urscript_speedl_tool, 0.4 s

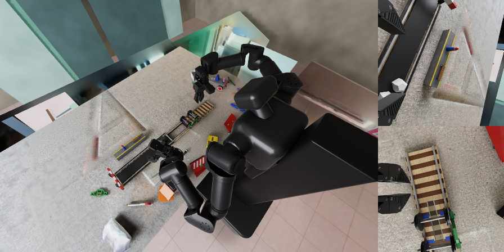R 69 876 767, 0 100 0, -84 0 -54, 21. L -243 880 369, -65 68 33, 39 -8 92, 108. Camera 996, -1 85 52, 100 1 0

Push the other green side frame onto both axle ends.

speedl(in_tool([0.000, 0.000, 0.000, 0.00, 0.00, 0.00]), a=5) # right
rq_move(202) # right
speedl(in_tool([0.138, -0.248, 0.062, 0.33, 0.18, -0.23]), a=5) # left
rq_move(0) # left
